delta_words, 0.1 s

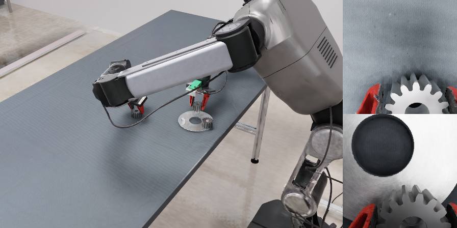R 107 832 1259, -18 94 -28, -84 0 55, 42. L -135 848 1251, 18 94 29, 84 0 -54, 41. Camera 874, 0 57 82, 100 0 0

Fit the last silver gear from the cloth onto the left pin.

R right 0 close 14 L right 0 tipaway 0 close 13
